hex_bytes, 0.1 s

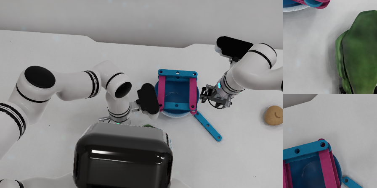R 202 907 460, -9 97 23, 96 14 -25, 35. L -52 1029 376, 2 99 -10, 23 -10 -97, 50. Camera 1055, 0 88 47, 100 0 0

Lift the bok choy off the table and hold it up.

7C782A8328157D27136408017FE7FB7FA80D7FCA3F
